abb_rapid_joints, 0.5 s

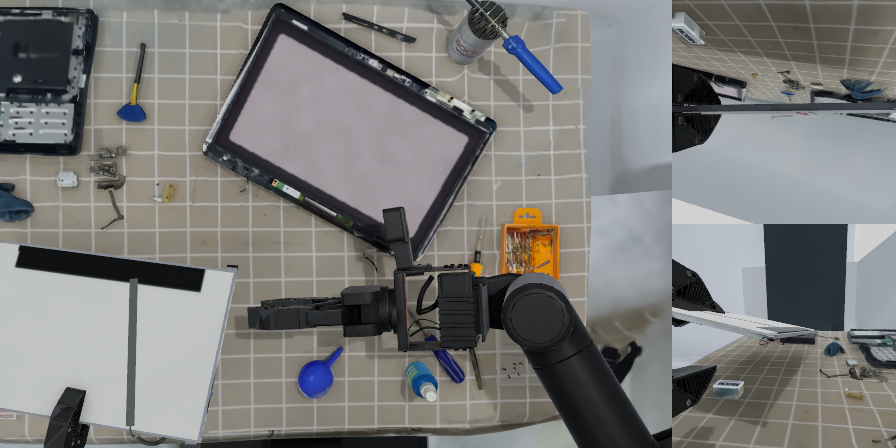R joints 9 -30 22 -106 -92 64 9, 188 55 123, -6 97 -23, 2 -23 -97, 51. L joints 78 23 6 -108 109 12 -53, 82 289 123, 97 -17 -17, 20 16 97, 7. Camera 296 4 870, 1 -6 -100, 0 -100 6
T_ROB_R: MoveAbsJ [8.6,-30.3,22.3,-105.5,-92.3,63.5,9.3], vmax, fine, tool0;
T_ROB_R: g_MoveTo 51.0;
T_ROB_L: MoveAbsJ [77.7,22.7,5.5,-108.1,109.4,11.6,-53.2], vmax, fine, tool0;
T_ROB_L: g_MoveTo 7.2;

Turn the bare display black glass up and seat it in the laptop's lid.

T_ROB_R: MoveAbsJ [8.8,-32.5,20.5,-106.3,-94.3,64.6,9.4], vmax, fine, tool0;
T_ROB_R: g_MoveTo 50.1;
T_ROB_L: MoveAbsJ [79.7,22.8,6.7,-110.7,109.7,11.5,-52.9], vmax, fine, tool0;
T_ROB_L: g_MoveTo 0.0;
